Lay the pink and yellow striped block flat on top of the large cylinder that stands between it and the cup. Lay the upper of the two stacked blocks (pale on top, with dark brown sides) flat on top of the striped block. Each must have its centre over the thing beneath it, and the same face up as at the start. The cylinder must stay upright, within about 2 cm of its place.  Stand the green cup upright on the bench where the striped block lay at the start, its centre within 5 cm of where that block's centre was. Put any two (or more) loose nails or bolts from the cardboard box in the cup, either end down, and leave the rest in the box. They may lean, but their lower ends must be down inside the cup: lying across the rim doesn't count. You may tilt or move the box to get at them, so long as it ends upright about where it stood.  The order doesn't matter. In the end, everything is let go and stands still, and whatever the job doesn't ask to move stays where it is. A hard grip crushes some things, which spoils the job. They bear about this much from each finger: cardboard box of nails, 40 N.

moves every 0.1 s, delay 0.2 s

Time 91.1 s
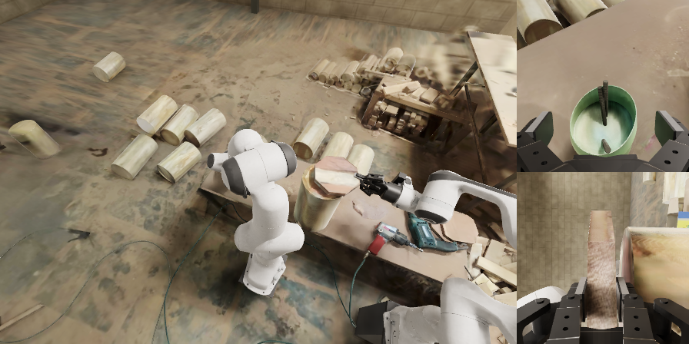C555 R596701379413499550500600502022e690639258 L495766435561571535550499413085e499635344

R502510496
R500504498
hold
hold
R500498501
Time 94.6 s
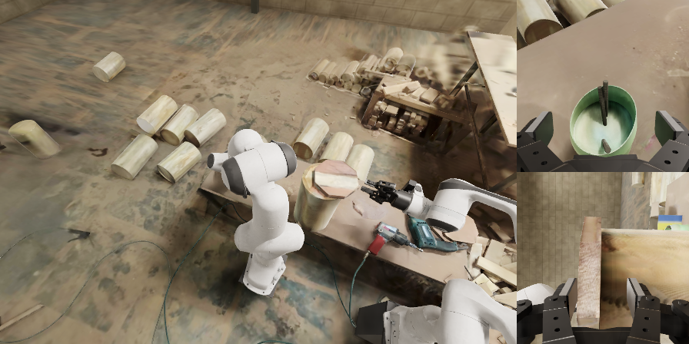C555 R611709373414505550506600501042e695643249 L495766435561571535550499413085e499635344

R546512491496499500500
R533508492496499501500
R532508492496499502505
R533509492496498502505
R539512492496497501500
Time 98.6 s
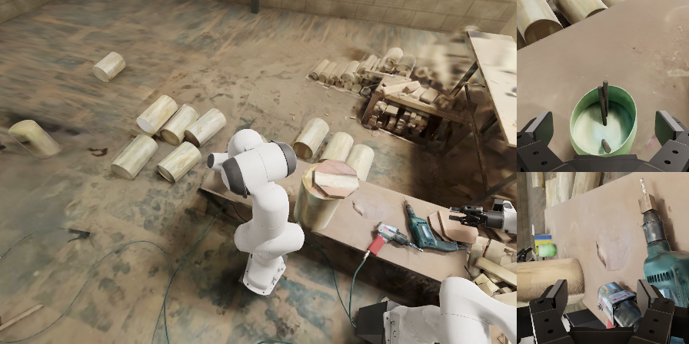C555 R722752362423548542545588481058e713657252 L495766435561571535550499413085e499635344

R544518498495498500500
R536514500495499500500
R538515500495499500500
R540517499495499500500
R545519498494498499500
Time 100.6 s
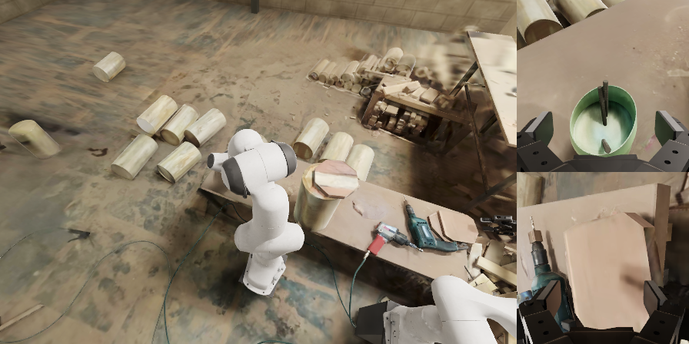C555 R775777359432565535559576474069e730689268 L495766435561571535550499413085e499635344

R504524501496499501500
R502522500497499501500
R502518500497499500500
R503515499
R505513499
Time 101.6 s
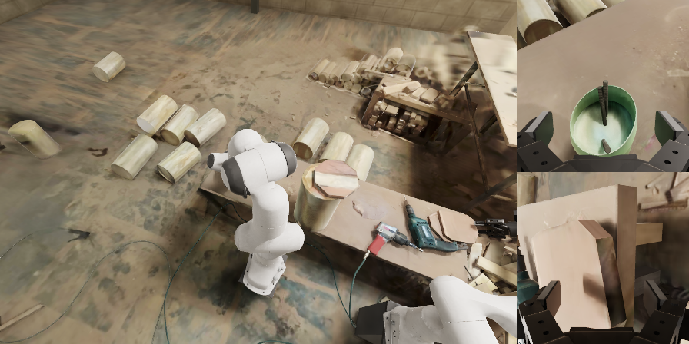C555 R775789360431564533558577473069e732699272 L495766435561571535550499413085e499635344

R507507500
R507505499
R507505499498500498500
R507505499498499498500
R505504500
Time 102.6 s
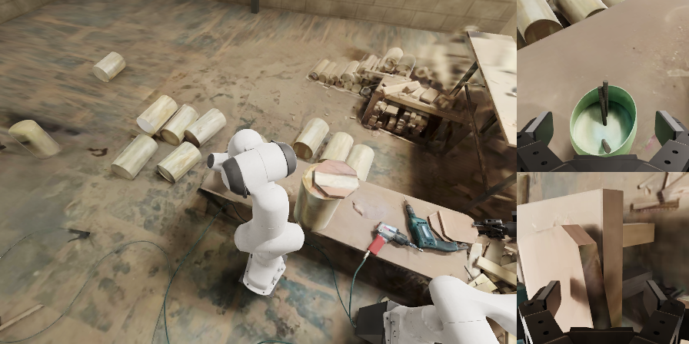C555 R776792361432566532560575472069e732702274 L495766435561571535550499413085e499635344

R498498498
R498498499
R498499500
hold
R491499500
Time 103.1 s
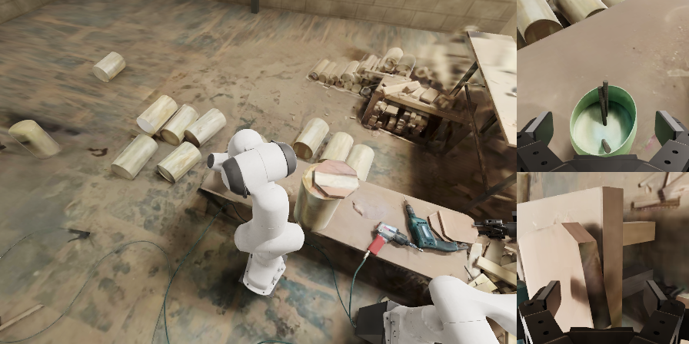C555 R776791360431565532559576472069e732701274 L495766435561571535550499413085e499635344

R483499499
R478499502
R477498504
R477495506
R478494507
R483493505501503499500
R489493502501503499500
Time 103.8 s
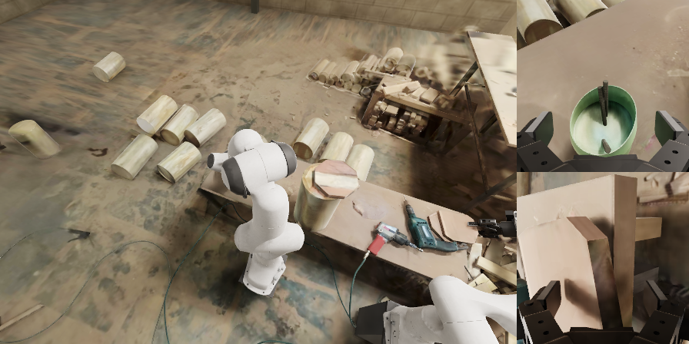C555 R770793362430565530559576473069e732699273 L495766435561571535550499413085e499635344

R493485499504503503500
R496478498507503507500
R497472498510502511491
R498469497512501513491
R500468499513500514488
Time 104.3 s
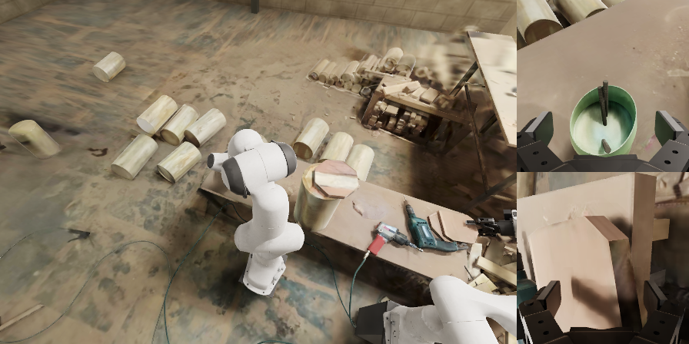C555 R767789362428561532556579475067e732697272 L495766435561571535550499413085e499635344

R501469502514500515495
R501470504514501515491
R502471505515501515495
R502478506512502511495
R502485506508502508500
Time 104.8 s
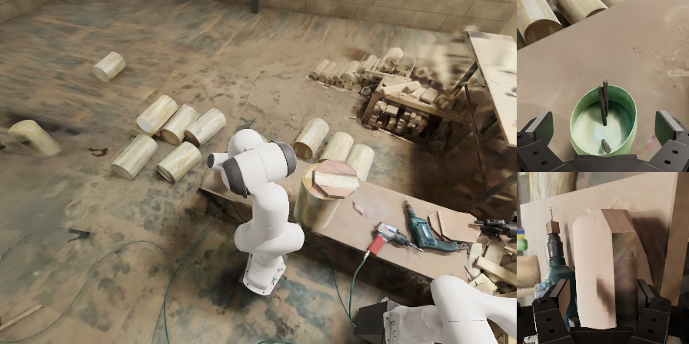C555 R767779359419545537544589487050e733701269 L495766435562571535550499413085e499635344

R502490506506502505460
R501491507504502504460
R501491507504502503460
R500491507503501503461
R499493505502501502471
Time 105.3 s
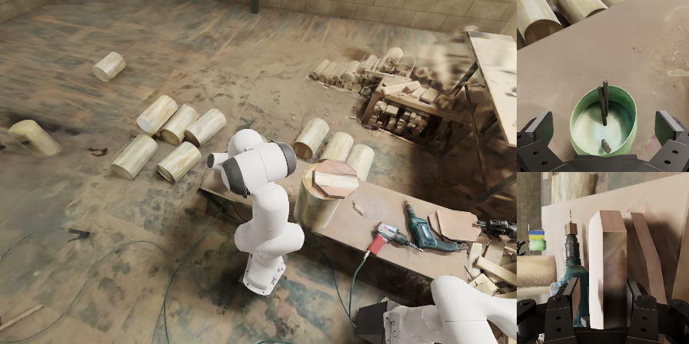C555 R768778360417539540539592491029e733705269 L495766435562571535550499413085e499635344

R500496503501501501480
R501499501500501501481
R501499501500501500481
R501499501500501500481
hold
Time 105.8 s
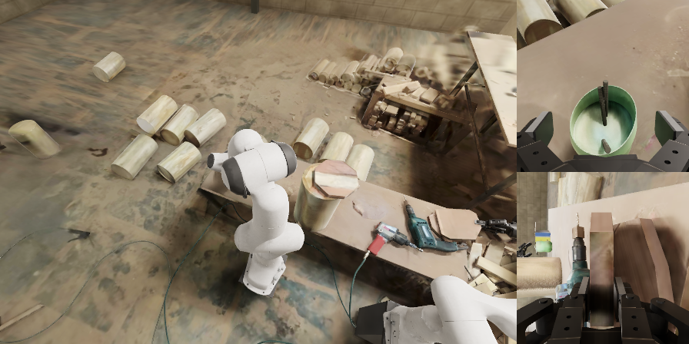C555 R767776361416537541538592493019e733706269 L495766435562571535550499413085e499635344

hold
hold
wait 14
R496482500502502508490
R493466500503503515490
R478452500504503518490
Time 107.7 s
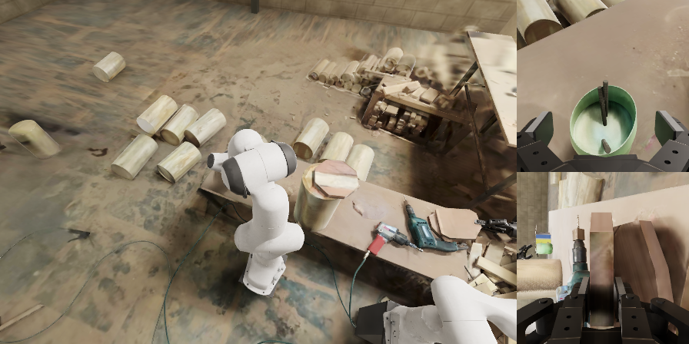C555 R767775361417536542536593493019e734705268 L495766435562571535550499413085e499635344

R465446498504502518490
R449448498503500513490
R438450497501499508490
R431454498499499504490
R426457498498499502490
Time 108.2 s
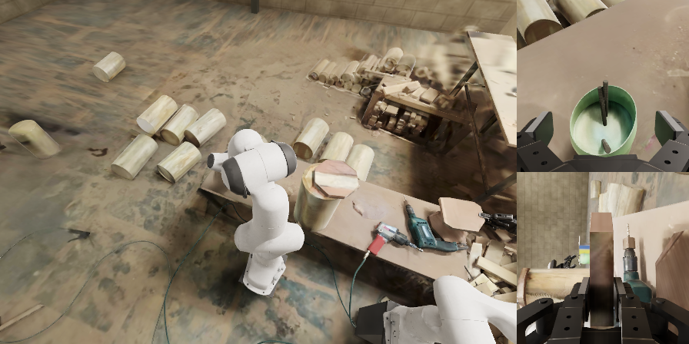C555 R758757364413515548516599499019e733697261 L495766435562571535550499413085e499635344

R425459497497500501490
R426461496498501500490
R429462495498501500490
R431463495
R433464496500501499490
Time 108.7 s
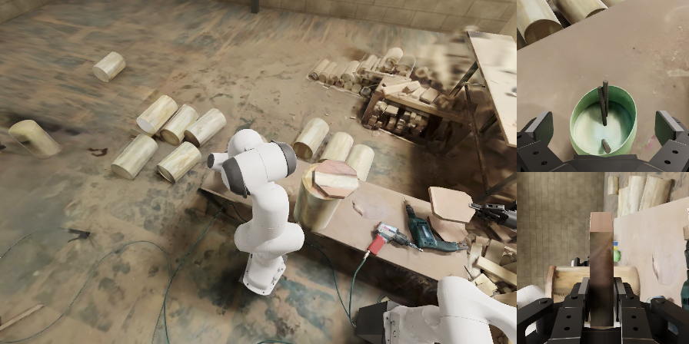C555 R732739367412509547509600498019e726676252 L495766435562571535550499413085e499635344

R435464497501502499490
R436463498
R437463499502502498490
R439463500502502498490
R440463501502502498490
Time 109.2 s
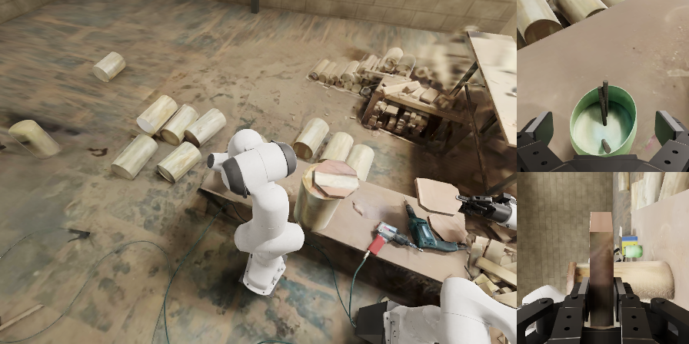C555 R706722368412505547504600497019e712657248 L495766435562571535550499413085e499635344

R441463501502502498490
R441462502502502498490
R442462502503502498490
R442461502503502498490
R449465502504501499490
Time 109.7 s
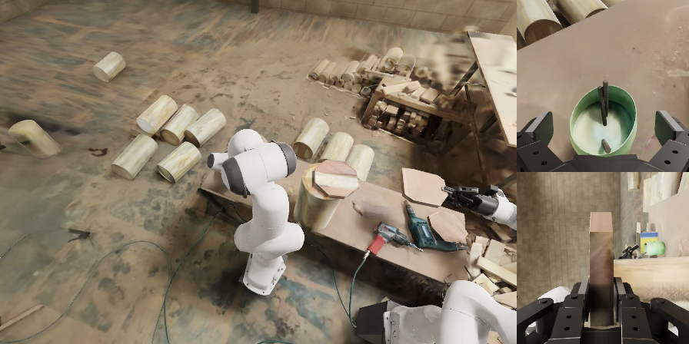C555 R681707369413503549502600496019e694642247 L495766435562571535550499413085e499635344

R457466503505501500490
R464462503506501502490
R478463501507502503490
R476460500507501503490
R473459500507502504490
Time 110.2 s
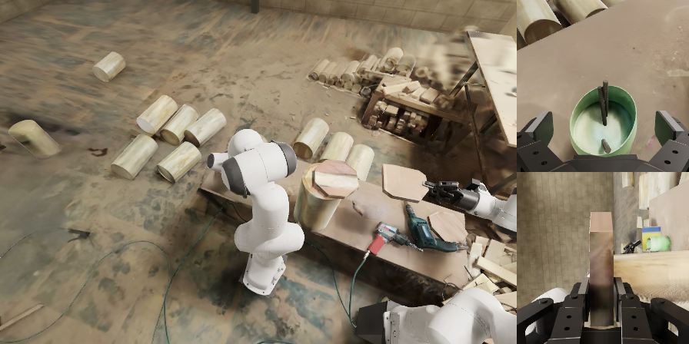C555 R661702371413507549504600493019e681637243 L495766435562571535550499413085e499635344

R465457501507501504490
R472461500508501504490
R470463500508500503490
R468465500507501503490
R462465502507501503490
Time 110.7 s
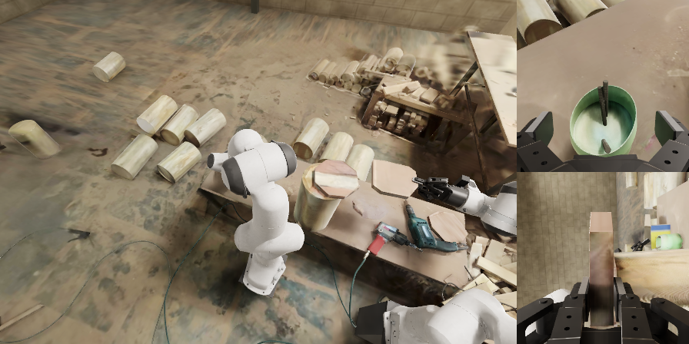C555 R649697372413506550503600494019e682638237 L495766435562571535550499413085e499635344

R470466501507500503490
R467468501507499503490
R465470503507500503490
R460470504507500503490
R468471503508500503490
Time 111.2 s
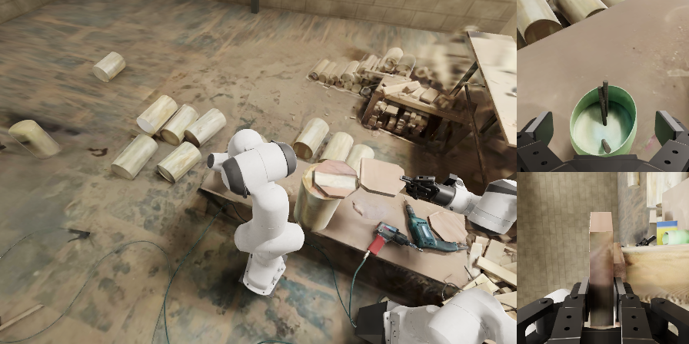C555 R636695373414505550502600493019e683639235 L495766435562571535550499413085e499635344

R466472502509499502490
R465473503510500502490
R460474504510500502490
R468473503510500502490
R466475504509499501490
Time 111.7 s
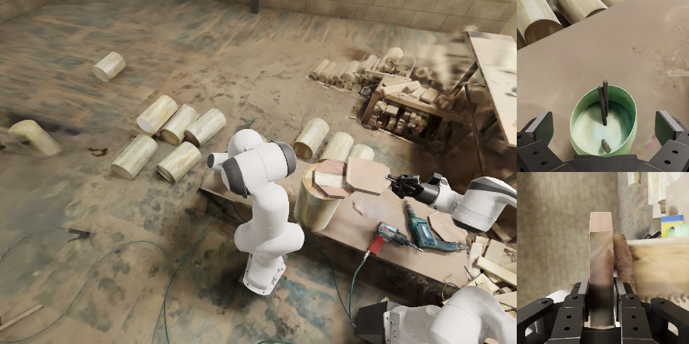C555 R621696374414505551501600492019e683639237 L495766435562571535550499413085e499635344

R466476506509499501490
R465477507509500502490
R468478507509499501490
R477484507509499501490
R486488508509500501490
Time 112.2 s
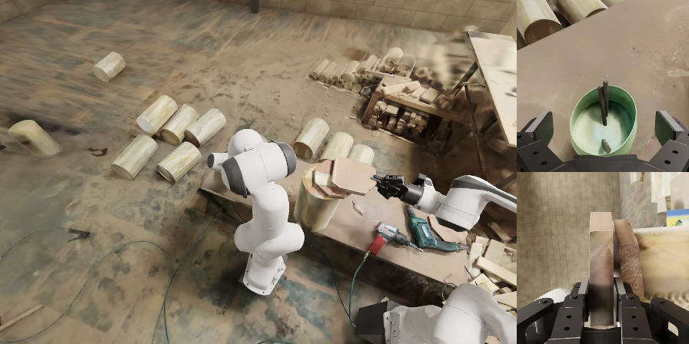C555 R608697373414504551501600492019e684638241 L495766435562571535550499413085e499635344

R493489509509500501490
R496489509509500501490
R497491508508499501490
R497493507507499501490
R498495507507499501490
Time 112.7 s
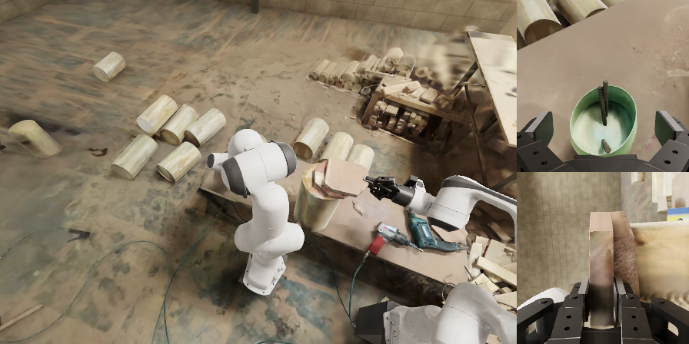C555 R604699374414503551501600494019e682637245 L495766435562571535550499413085e499635344

R498498506506499501490
R498500506506499500490
R498499505506498500490
R498499505505498499490
R498498505505498499490
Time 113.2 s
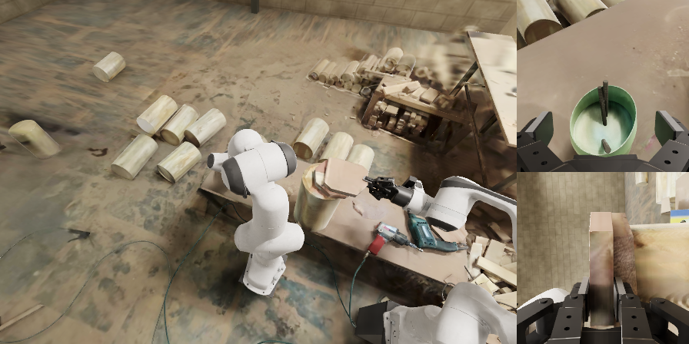C555 R604700374414501551499600496019e682637246 L495766435562571535550499413085e499635344

R498498505505499499490
R498498505505499499490
R498498505505499499490
R498498505505499499490
R498498505505498499490
R498498505505498499519
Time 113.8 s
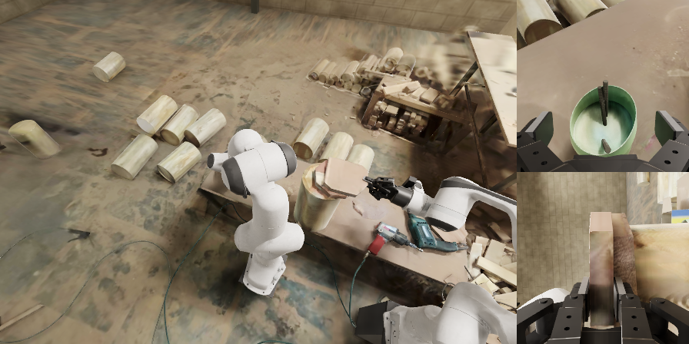C555 R604700374414501552499600496019e682637247 L495766435562571535550499413085e499635344

R498498505505498498519
R498498505505499498519
R498495505505499498512
R499490505505499499500
R499489504505499500500
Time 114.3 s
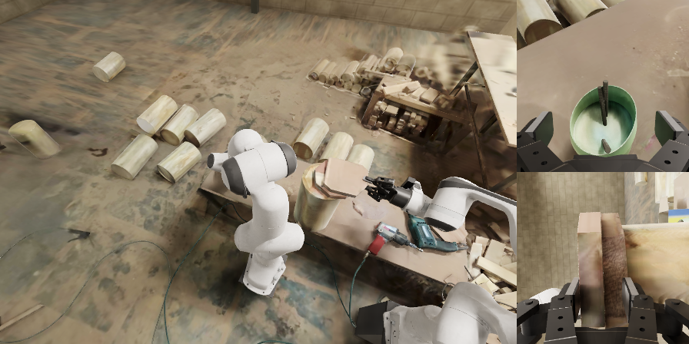C555 R603702374414502551500600496038e682636248 L495766435562571535550499413085e499635344

R500490503503499500500
R500491502
R500493501
R500496499
R500498498
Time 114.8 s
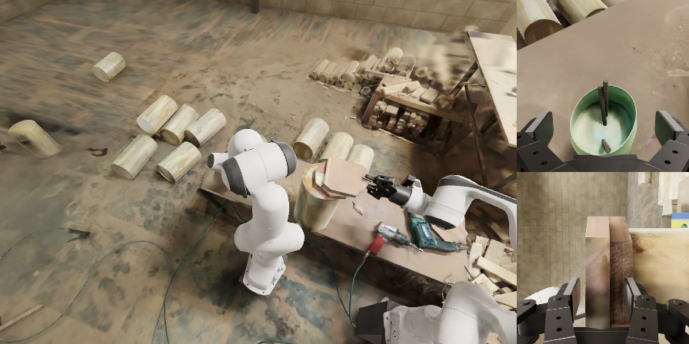C555 R603700376414501551501600500038e682636249 L495766435562571535550499413085e499635344

R500499497
R508499493
R516499489
R523498485
R526498482
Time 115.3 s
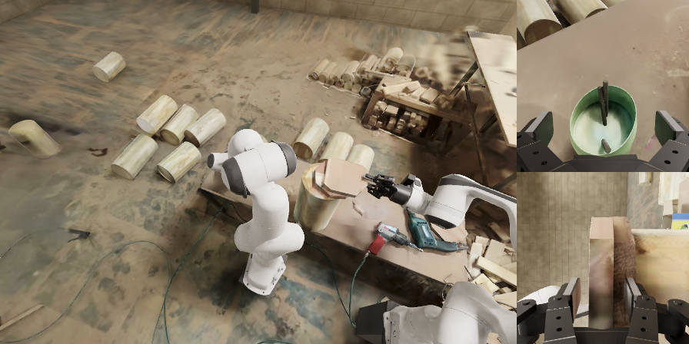C555 R604700376413501550502600501038e683637248 L495766435562571535550499413085e499635344

R522497483499501503500
R515497486499501503500
R508498489
R505502496499500502481
R504505502498500501481
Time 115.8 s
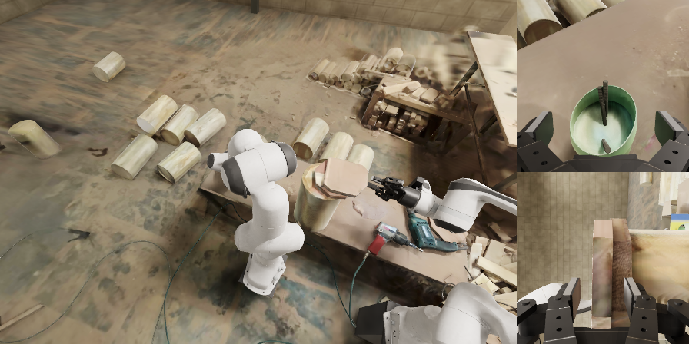C555 R610699372413500550501600501038e687639243 L495766435562571535550499413085e499635344

R505507505498500501485
R503507505498500500494
R502507507499500500481
R501507509499500499481
R501507510499500499484
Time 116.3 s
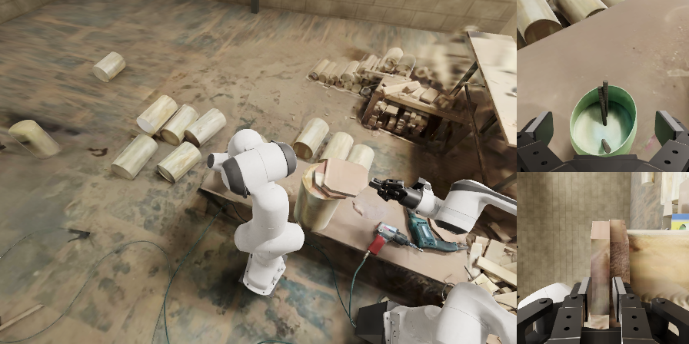C555 R612700373414499550499600500016e687639244 L495766435562571535550499413085e499635344

R502508511500500499493
R502507510
R501505508
R501504506
R500502504
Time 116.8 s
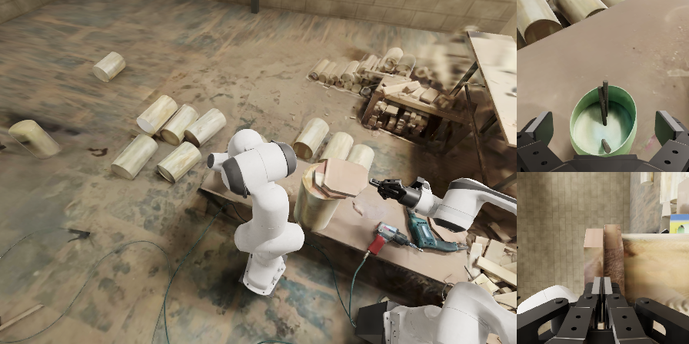C555 R613702375413499550499600500001e686638246 L495766435562571535550499413085e499635344

R500502503
R500502503
R500502502
R500501502
hold
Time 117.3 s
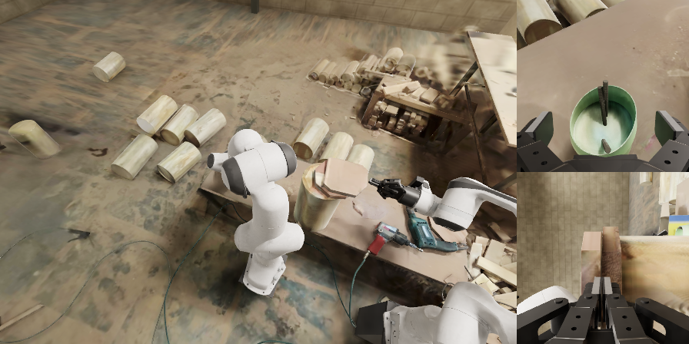C555 R613702375413500550500600500001e685638247 L495766435562571535550499413085e499635344

hold
hold
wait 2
R492499502
R485499504
R478500505
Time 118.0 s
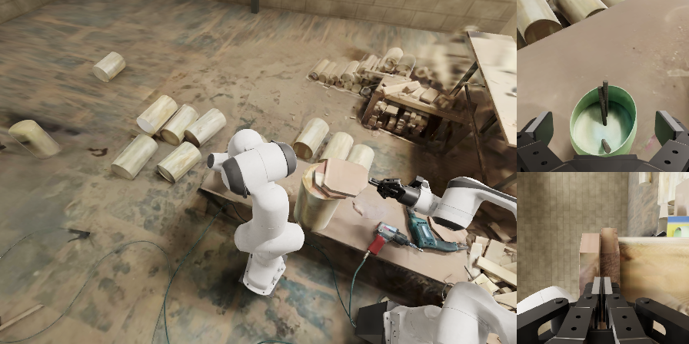C555 R612702376413500550500600500001e685637249 L495766435562571535550499413085e499635344

R474501505
R472502505
R471503504
R471503504
R471504504498501497499
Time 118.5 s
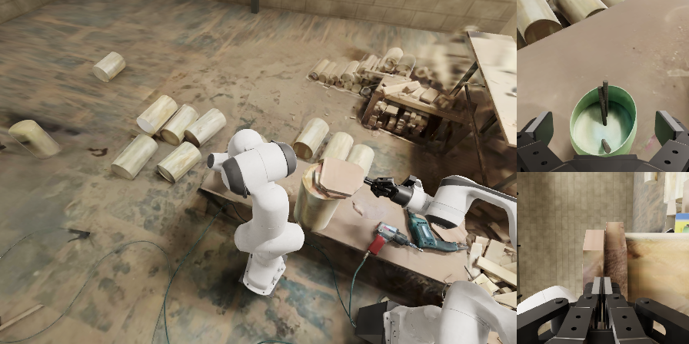C555 R604701377413497549498600501001e683637252 L495766435562571535550499413085e499635344

R471504504498501497499
R470504503498501497499
R478504502499501497499
R485505502499501497499
R508505499499501497499
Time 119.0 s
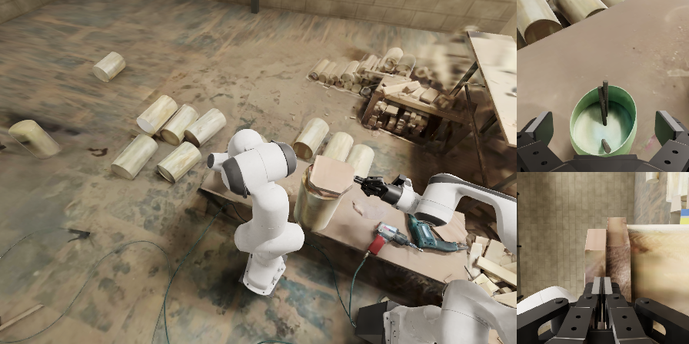C555 R594701378413497550497600501001e680635256 L495766435562571535550499413085e499635344

R526505497498501497499
R541504494498501497499
R539502493
R542498487
R542497482
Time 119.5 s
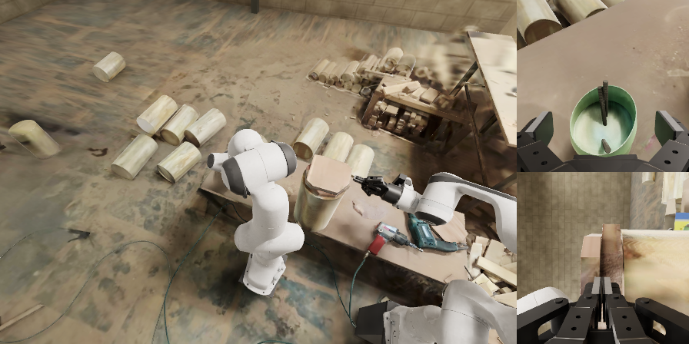C555 R601703379414500550501600502001e681636255 L495766435562571535550499413085e499635344

R546497478
R537497481
R538495480
R539496478
R543496477
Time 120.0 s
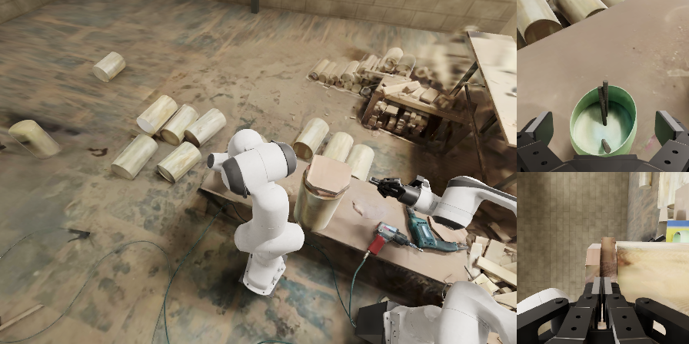C555 R616702376414500551501600502001e688639247 L495766435562571535550499413085e499635344

R536496480
R537495480
R537494478499499503499
R542495477499499502499
R534495480498499503499
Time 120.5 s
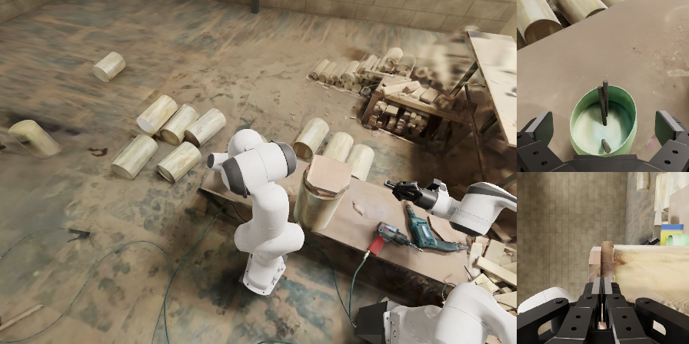C555 R630702372414501551502600501001e692643238 L495766435562571535550499413085e499635344

R535495480498499503499
R536495480498499502499
R541496479
R534495483
R537493484
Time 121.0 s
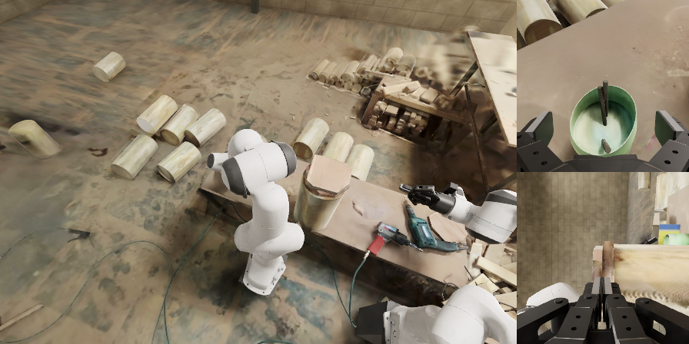C555 R644702367414500550501600502001e694646230 L495766435562571535550499413085e499635344

R538493484
R543494483
R536494486
R538494485
R539495484
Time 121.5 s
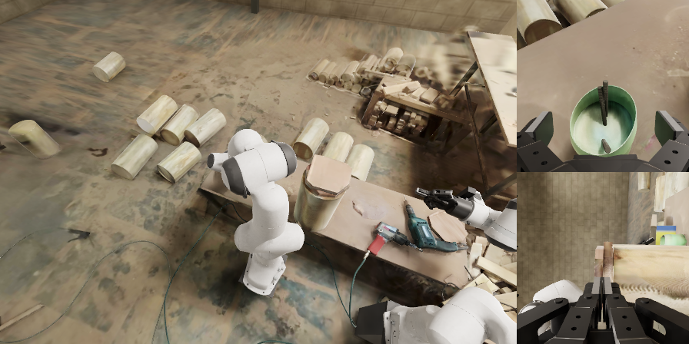C555 R658701362414500551501600502001e694648225 L495766435562571535550499413085e499635344

R543495483
R536495486
R537495486
R538495485
R543495483
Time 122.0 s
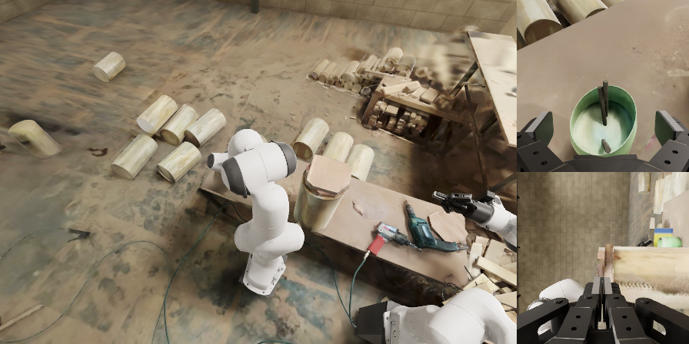C555 R672701358414499551500600502001e694650222 L495766435562571535550499413085e499635344

R536495486
R538495486
R539496485
R541496485
R535496488
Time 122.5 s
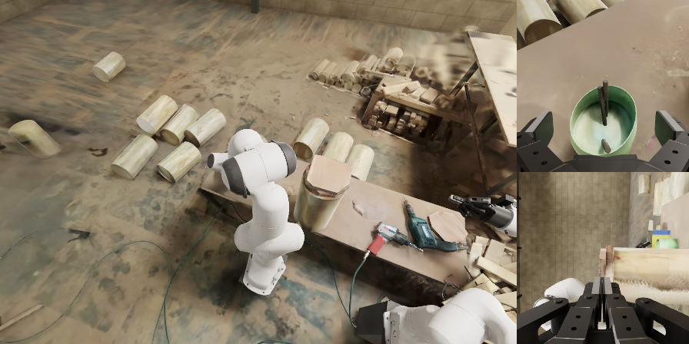C555 R686700353414499551500600502001e696651221 L495766435562571535550499413085e499635344

R531496490497499501499
R526496492497498501499
R523497493497498501499
R520497494
R517497494
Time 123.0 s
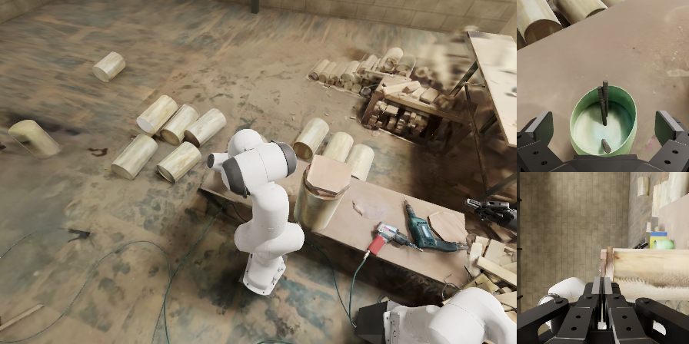C555 R698700349414499551500600502001e698653221 L495766435562571535550499413085e499635344

R514497495
R513497495
R512497495
R511497495
R511497495
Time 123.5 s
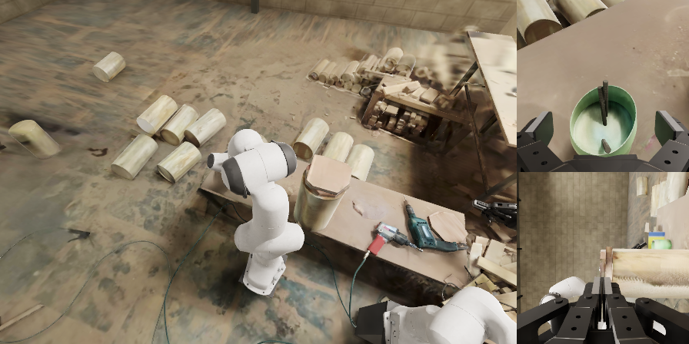C555 R703700348414500551501600502001e699654222 L495766435561571535550499413085e499635344

R509497496
R506497497
R503497497
R502497498
R501497498
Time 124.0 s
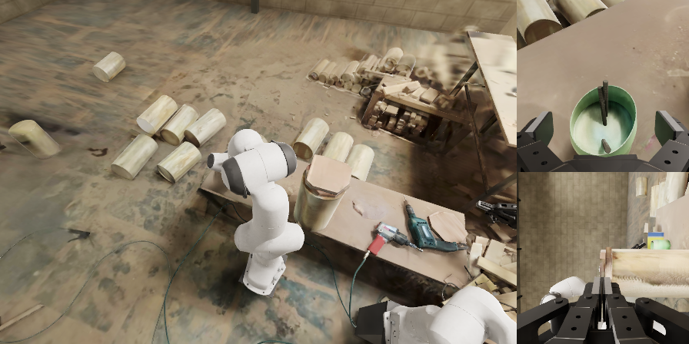C555 R706699347414500551501600502001e700654222 L495766435561571535550499413085e499635344

R502497498
R501497498
R501498499
hold
hold
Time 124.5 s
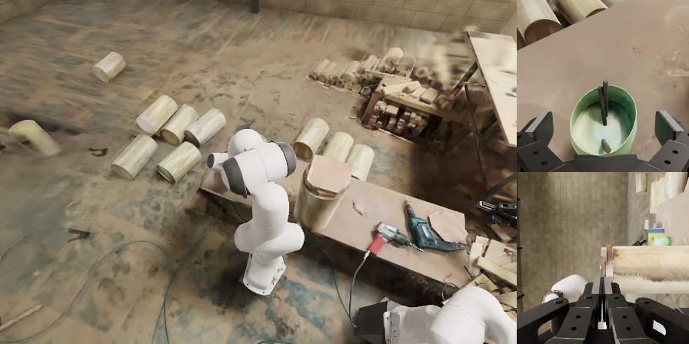C555 R706699347413499550499600500001e701656221 L495766435561571535550499413085e499635344

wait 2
R499501502
L504509502
L507517504
L507518505
L508520508
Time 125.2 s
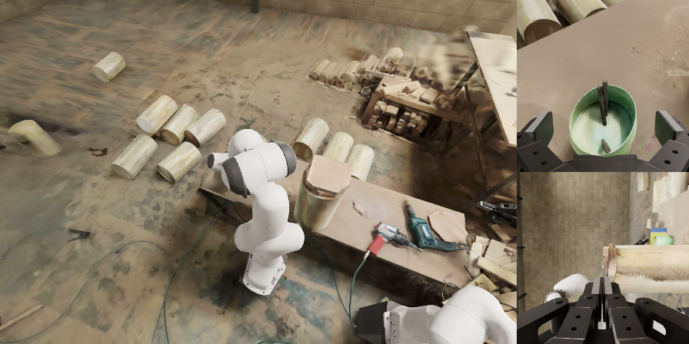C555 R706698347413499550499600500001e702657220 L496767435562571534550499413085e499635346

L507519510
L506517511503500501500
R501502501 L505516511503500501500
L503512510503499501500
L502511510503499501500
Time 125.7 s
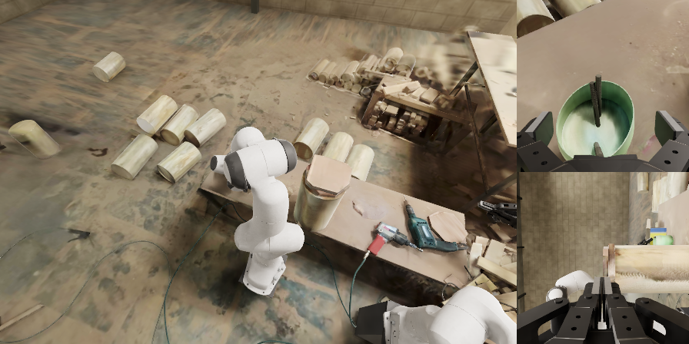C555 R706698347413499550499600500001e702657220 L499773435562571533549497413085e500637351

L502510510503499501500
L503510509
L503511509
L503510509
L502508508
